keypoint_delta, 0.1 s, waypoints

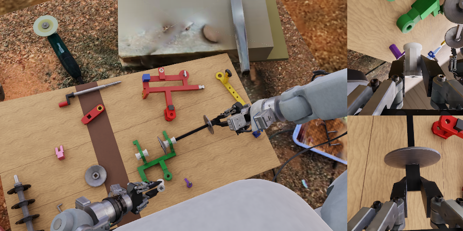R 144 1039 329, -66 75 9, -39 -44 81, 17. L -45 1010 112, 68 60 42, -1 -57 82, 19. Camera 1213, 0 95 32, 100 0 0

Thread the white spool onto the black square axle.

R501500500492493513505508486 L484502542525496461509484506
